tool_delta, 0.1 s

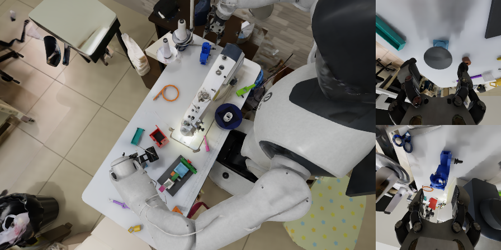R 121 856 699, -31 93 -19, 93 26 -26, 72. L -255 936 20, -7 99 12, 47 14 -87, 92. Camera 1017, 0 97 24, 100 0 0

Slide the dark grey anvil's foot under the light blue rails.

R500500500500500500501 L504499517500500500501
